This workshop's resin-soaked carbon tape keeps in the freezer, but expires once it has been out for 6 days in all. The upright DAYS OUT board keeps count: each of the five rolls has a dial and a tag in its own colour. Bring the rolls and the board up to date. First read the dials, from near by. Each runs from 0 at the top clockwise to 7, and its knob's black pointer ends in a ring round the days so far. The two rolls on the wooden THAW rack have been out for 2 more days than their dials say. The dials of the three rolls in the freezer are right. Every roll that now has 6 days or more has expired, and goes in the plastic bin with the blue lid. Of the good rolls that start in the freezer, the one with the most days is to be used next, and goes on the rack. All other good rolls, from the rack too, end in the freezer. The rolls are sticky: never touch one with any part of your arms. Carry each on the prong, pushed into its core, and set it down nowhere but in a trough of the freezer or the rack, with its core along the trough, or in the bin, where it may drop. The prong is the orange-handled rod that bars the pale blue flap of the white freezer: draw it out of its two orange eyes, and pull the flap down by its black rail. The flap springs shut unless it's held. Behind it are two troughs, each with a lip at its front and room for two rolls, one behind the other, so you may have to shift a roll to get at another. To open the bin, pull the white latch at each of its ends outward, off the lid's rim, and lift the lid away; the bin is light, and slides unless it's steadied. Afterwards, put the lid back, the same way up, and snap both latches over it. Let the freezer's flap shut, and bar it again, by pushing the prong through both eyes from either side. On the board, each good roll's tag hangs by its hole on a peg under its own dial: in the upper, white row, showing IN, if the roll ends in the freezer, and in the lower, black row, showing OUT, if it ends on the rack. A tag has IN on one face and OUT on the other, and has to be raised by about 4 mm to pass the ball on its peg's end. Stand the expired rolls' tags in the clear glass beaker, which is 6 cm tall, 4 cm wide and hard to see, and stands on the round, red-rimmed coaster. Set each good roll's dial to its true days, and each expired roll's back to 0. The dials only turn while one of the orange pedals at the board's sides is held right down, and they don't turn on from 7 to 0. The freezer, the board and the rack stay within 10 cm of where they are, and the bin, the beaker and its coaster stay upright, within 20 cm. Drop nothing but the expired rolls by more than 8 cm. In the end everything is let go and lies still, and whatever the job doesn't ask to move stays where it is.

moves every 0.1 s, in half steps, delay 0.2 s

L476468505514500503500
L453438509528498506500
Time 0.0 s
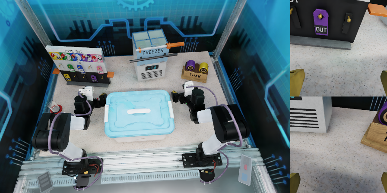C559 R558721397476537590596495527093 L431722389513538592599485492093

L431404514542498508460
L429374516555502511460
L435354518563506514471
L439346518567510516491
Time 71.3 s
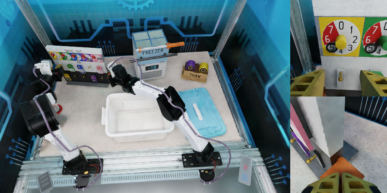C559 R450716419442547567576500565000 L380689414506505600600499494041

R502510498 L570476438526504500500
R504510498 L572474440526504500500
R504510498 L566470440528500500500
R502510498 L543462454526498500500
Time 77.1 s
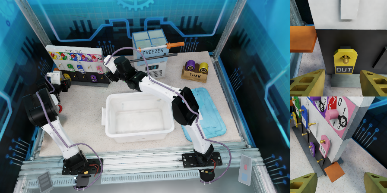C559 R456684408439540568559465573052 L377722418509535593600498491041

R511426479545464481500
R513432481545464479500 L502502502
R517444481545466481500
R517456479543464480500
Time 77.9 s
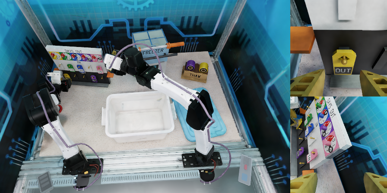C559 R462662400425525561526426562052 L378722419509535593600499491041

R514506467550460497500
R512502465554460499500
R514498463554458501500
R514496461556458503500
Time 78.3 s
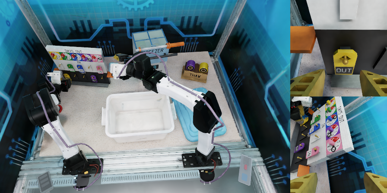C559 R466665396417519553511413549052 L378722419508535593600499492041

R516496459556458503500
R519500455554458503500
R519502455552460501500
R519504453552460501500
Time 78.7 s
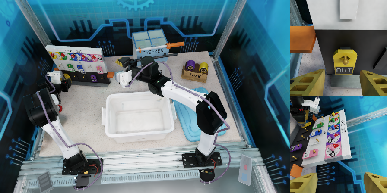C559 R468666391409509541503404529052 L378722419508535593600499492041

R508504460546464501500
R498508466540468500500
R487510475528476502500
R483518485516482501500
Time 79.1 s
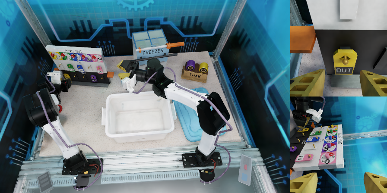C559 R470664387404502528500400507052 L378723419508535593600499492041

R480526495506488500500
R478530501502490498500
R474534506500492498500
R470534506498490498500
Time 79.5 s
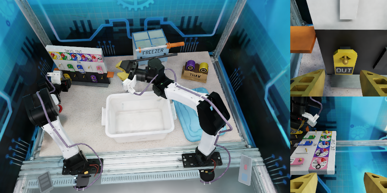C559 R469662385403499525501400499052 L378723419508535593600499492041

R472540504496490498500
R476542503496492498500
R482542501496492498500
R482540501496492498500
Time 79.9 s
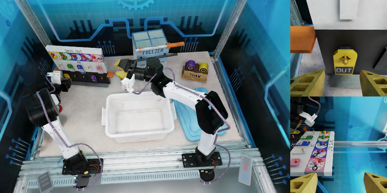C559 R467661386403498524501400497052 L378723419508535593600499492041

R484540503496492498500
R484540503496492498500
R486536501494494498500
R492518498
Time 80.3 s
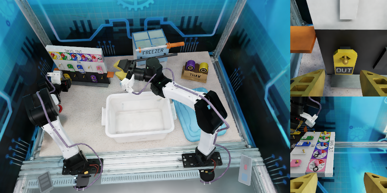C559 R466664386403499523501400498052 L378723419508535593600499492041

R498502496
hold
hold
hold
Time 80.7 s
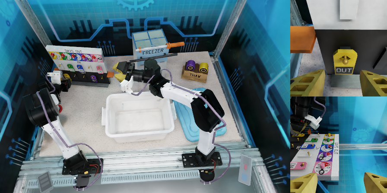C559 R465666386402499521500400498052 L378723419508535593600499492041

R500504500
R502504500
R502504500
R500504500
R502504500
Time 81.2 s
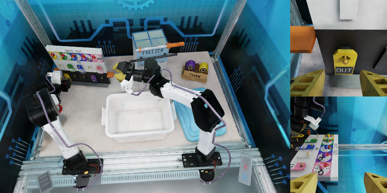C559 R465666386402499521501400499052 L378723419508535593600499492041

R502504500
R502504500 L502502506
R500504500 L503506514
R500504500 L503504512
R500504500 L503498518
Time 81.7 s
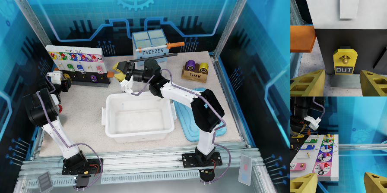C559 R465666386402499521501400499052 L378724419509536593600498491041

L499488524
R500504500 L497484524
R500504500 L494482530506498502500
L492478532506498502500
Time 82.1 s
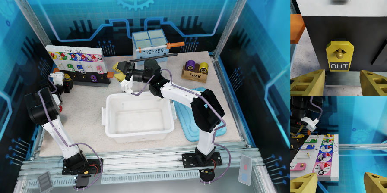C559 R465666386402499521501400499052 L380727420510537592599497490041

L490478529506496502500
R502504500 L491478523506496502500
L491480518504496502500
L491478516506496502500
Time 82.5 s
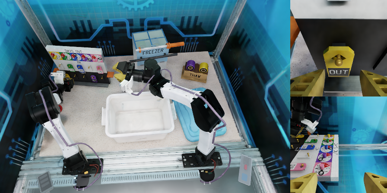C559 R465666386402499521501400499052 L380727422510537592599498490041

L491476516506498502500
L491476516506498502500
L493480514
L496488508502498500482
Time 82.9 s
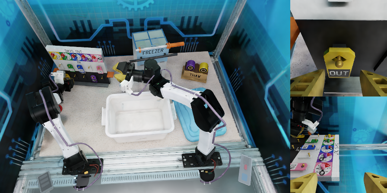C559 R465666386402499521500400500052 L379726423509536593600498491041

L498496504500498500482
L500498502500500500490
L500498500500500500495
L500500500500500500495
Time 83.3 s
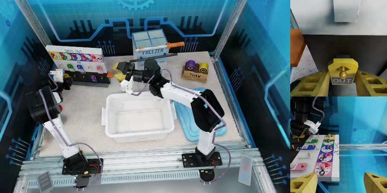C559 R465666386402499521500400500052 L379725424508535593600499491029

L500500500500500500495
L500500500500500500505
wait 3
L500498498
L500496498
L500496496
L500496498
L500496498
L500496498
L500496494
L498496492
L499496490
L499496488
L501496484
L501496480
L503498476
L504496472
L502496468
L502496464
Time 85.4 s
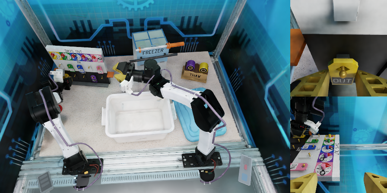C559 R465666386402500521500400500052 L379725423508535594600499492029

L504496470
L504498472
L503500476
L503500476
